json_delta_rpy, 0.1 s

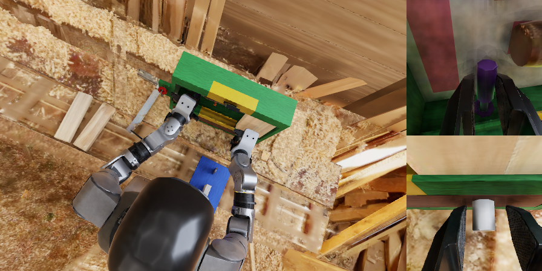R 370 -123 32, 72 7 -69, 11 -99 1, 35. L 407 93 107, 98 -6 -17, -6 -100 0, 16. Camera 71 32 857, 28 -3 -96, 46 -87 16

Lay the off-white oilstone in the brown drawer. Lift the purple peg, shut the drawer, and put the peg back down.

{"right": {"position": {"x": -5.1, "y": 0.1, "z": 5.8}, "rotation": {"roll": 0.1, "pitch": -0.1, "yaw": 0.1}}, "left": {"grip": 0.00}}
